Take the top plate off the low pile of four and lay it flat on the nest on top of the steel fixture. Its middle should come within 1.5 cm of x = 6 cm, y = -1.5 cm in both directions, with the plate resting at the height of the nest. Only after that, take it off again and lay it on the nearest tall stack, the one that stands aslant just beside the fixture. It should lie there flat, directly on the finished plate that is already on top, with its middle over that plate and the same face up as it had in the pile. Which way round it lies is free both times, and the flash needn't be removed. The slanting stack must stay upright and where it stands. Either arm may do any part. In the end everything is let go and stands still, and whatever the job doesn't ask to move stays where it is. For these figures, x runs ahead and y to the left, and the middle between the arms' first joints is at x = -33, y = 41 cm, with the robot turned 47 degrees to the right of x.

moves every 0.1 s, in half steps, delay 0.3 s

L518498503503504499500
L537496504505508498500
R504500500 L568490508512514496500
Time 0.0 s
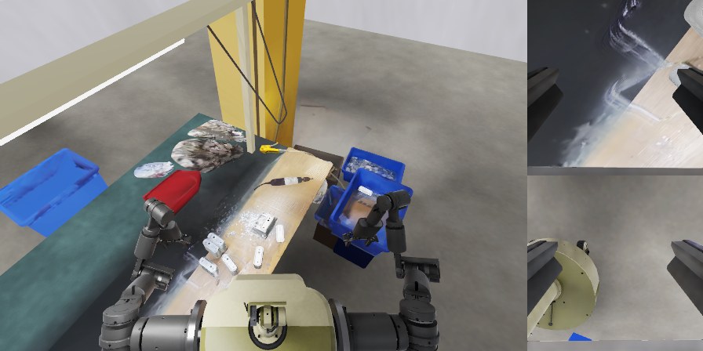C550 R599786379497600499600503500078e625749337 L391788379501600498600499502080e376753337

R503500499 L591488511516520493500e519502506
L603486511518522492500e518500509
L605486512518524492500
L609486514518524492500
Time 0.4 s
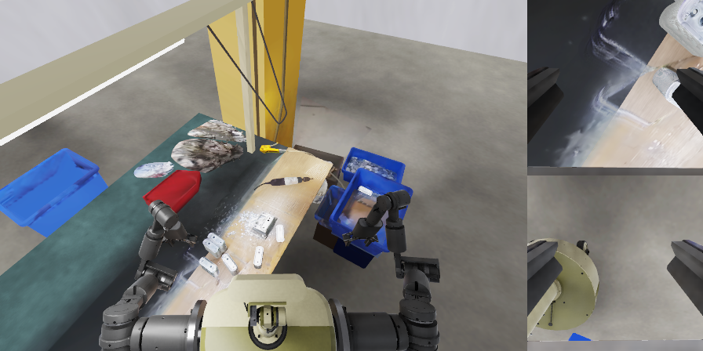C550 R599786379497600500600503500078e625749337 L405785382504600507600496493080e383754338

L610486512520520493500
L611486508519518490500e714510444
L615486508517518490500e627498458
L612486511519520490500
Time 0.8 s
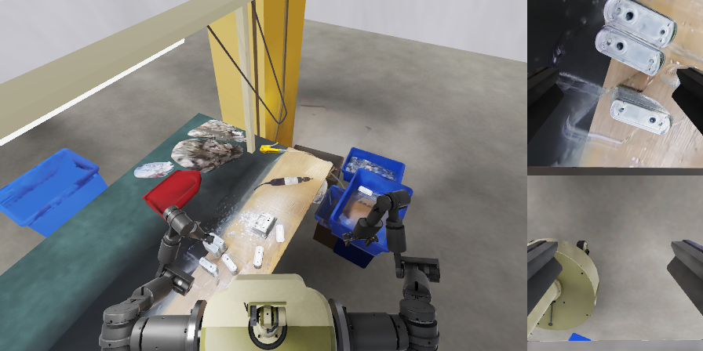C550 R599786379497600500600503500078e625749337 L423782385510598518597495475080e400757337

L608486511520524493500
L607486508520524493500
L607486508521524491500
L606486510521524491500
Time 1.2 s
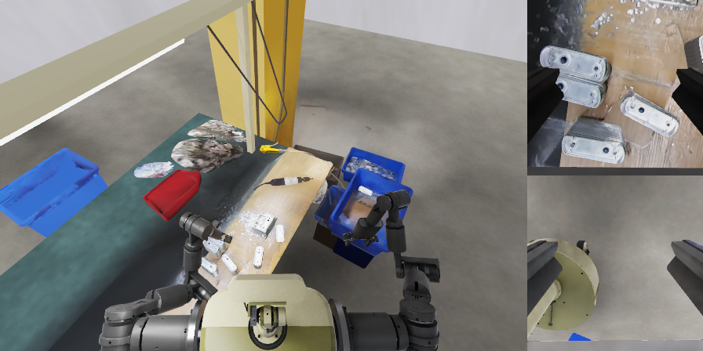C550 R599786379497600500600503500078e625749337 L446779388519594529592494461080e426759330

L608486511521522491500
L606486510518522492500
L601488511517522494500e473498519
L574492508514516497500e463494528
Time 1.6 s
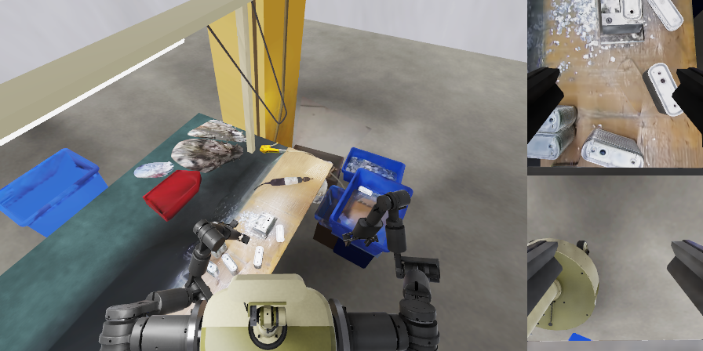C550 R599786379497600500600503500078e625749337 L469775391531587539583496445080e426761328

L547496506509512499500
L525498503503506499500
L507500499e490496509
Le489498506
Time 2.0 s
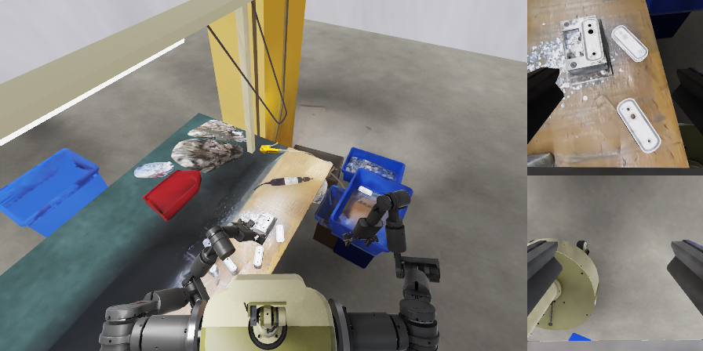C550 R599786379497600500600503500078e625749337 L488773393540580544575499433080e423761330

hold
hold
hold
R480500501504500500500 L484506509499496502483
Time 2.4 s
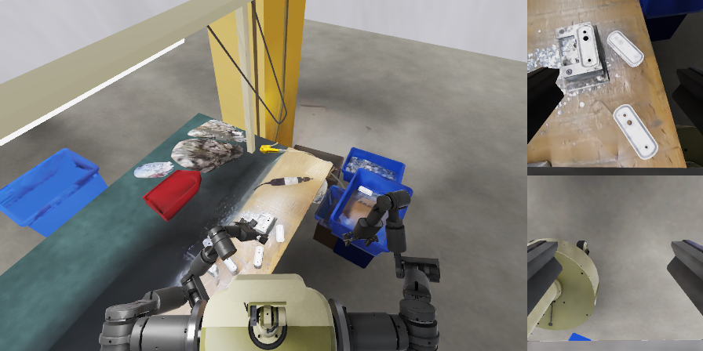C550 R599786379497600500600503500078e625749337 L489773393541580544574499433080e421761331

R459498501507500499500 L465508516499492502483
R422496501513500499500 L443510524497486503487e445496523
R396496501520500499500e459508510 L430512530495482502500e434492530
R382494504522498500500e459502511 L422514533497482503505
R381494506522496500500 L424514534497482503500
